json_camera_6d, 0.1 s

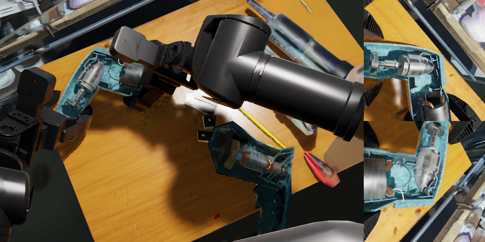R -102 -86 941, -55 6 83, 25 -94 23, 88. L -221 -35 918, 26 -36 90, 90 42 -9, 64. Camera 905, 0 -24 -97
{"right": {"position": [-0.102, -0.086, 0.941], "rotation": [-0.796, -0.336, -0.503, 0.252, -0.940, 0.229], "gripper": 0.088}, "left": {"position": [-0.221, -0.035, 0.918], "rotation": [0.344, -0.832, -0.435, 0.902, 0.422, -0.094], "gripper": 0.064}}

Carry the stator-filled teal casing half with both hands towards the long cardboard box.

{"right": {"position": [-0.099, -0.086, 0.944], "rotation": [-0.801, -0.340, -0.493, 0.254, -0.938, 0.235], "gripper": 0.094}, "left": {"position": [-0.220, -0.033, 0.919], "rotation": [0.342, -0.837, -0.427, 0.902, 0.419, -0.100], "gripper": 0.074}}
